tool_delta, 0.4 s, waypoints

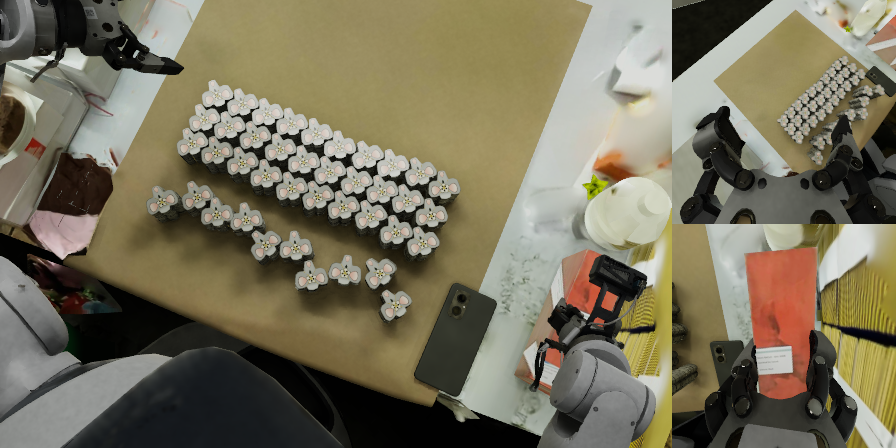R 373 1048 44, 23 87 44, 89 0 -45, 64. L -217 813 401, 75 59 29, 39 -3 -92, 121. Camera 1152, 0 99 17, 100 0 0

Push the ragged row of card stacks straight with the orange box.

R506494481501499499460
